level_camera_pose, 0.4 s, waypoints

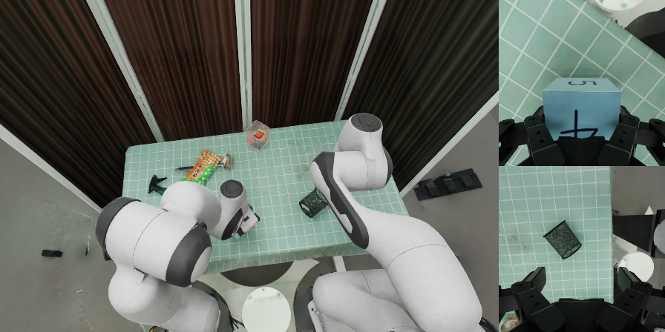R 254 893 433, -1 100 -2, 5 -1 -100, 85. L -70 1153 392, 0 100 -1, -75 0 -66, 66. Camera 1212, -2 87 50, 100 2 0
R563723358499600498505499400085 L482788348500600499425500434066

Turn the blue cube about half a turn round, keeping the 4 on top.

L482788348500600499460499408026
